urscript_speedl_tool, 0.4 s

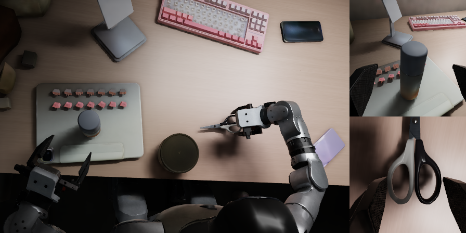R 392 854 127, -44 90 -6, -13 0 99, 57. L -70 680 37, 41 26 87, 91 -5 -41, 82. Camera 884, 22 96 16, 97 -23 0

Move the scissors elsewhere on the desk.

speedl(in_tool([0.008, 0.003, 0.002, -0.02, 0.00, 0.03]), a=5) # right
rq_move(145) # right
speedl(in_tool([0.000, 0.000, 0.000, 0.00, 0.00, 0.00]), a=5) # left
rq_move(0) # left
